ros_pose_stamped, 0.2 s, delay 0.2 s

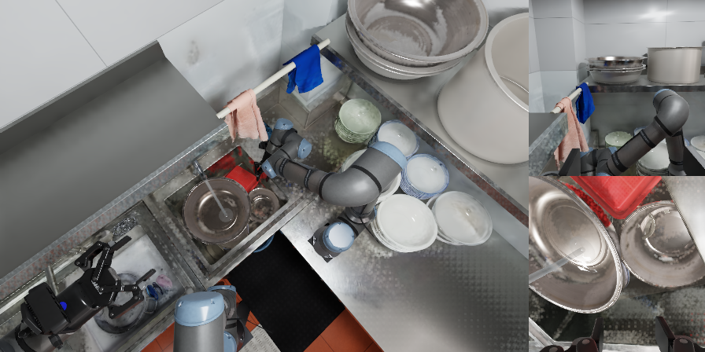R 430 -255 86, -21 58 -79, -54 -74 -40, 49. L 288 185 744, 5 -99 -10, -100 -5 -1, 88. Camera 97 14 1311, 26 -22 -94, -64 -76 0
right_pose: {position: {x: 0.4303, y: -0.2550, z: 0.0862}, orientation: {x: -0.914, y: 0.240, z: 0.186, w: 0.269}}
right_gripper: {position: 0.0487}
left_pose: {position: {x: 0.2881, y: 0.1851, z: 0.7441}, orientation: {x: 0.537, y: -0.513, z: 0.487, w: 0.460}}
left_gripper: {position: 0.0876}

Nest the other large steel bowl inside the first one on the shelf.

right_pose: {position: {x: 0.5177, y: -0.1907, z: -0.0239}, orientation: {x: -0.961, y: -0.040, z: 0.179, w: 0.205}}
right_gripper: {position: 0.0485}
left_pose: {position: {x: 0.2883, y: 0.1853, z: 0.7442}, orientation: {x: 0.536, y: -0.513, z: 0.488, w: 0.460}}
